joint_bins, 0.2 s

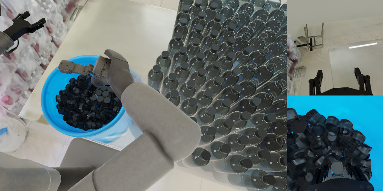R joints 104 36 -125 -96 61 20 39, 395 -38 71, -5 50 -87, 100 9 0, 36. L joints -12 11 -2 -117 -13 52 -4, 574 222 231, 97 -15 -21, -15 -99 0, 72. Camera 169 -362 799, 34 12 -93, 29 -96 -1

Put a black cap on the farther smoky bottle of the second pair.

126 127 128 129 127 127 126 127 128 128 128 128 128 128 128 255
